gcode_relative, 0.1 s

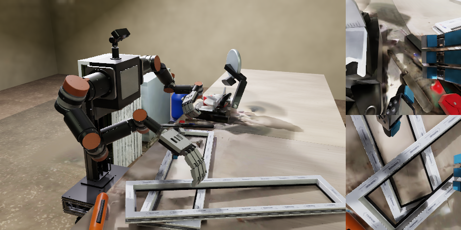R 593 -498 168, -29 8 -95, -65 72 25, 141, tips -101 -33 150, -163 -199 128, -134 -218 125, -104 -235 124. L 378 455 52, 54 15 -83, 35 -93 6, 33, tips -100 66 135, -97 113 134, -69 125 130, -41 137 124. Camera 990 -1678 863, -32 88 -34, 94 34 0

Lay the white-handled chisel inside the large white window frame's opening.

T1 G91 G1 X0.0 Y0.0 Z0.0 A0.0 B0.0 C0.0 S141.5
T2 G91 G1 X-0.2 Y-0.7 Z-8.6 A0.0 B0.0 C0.0 S35.5
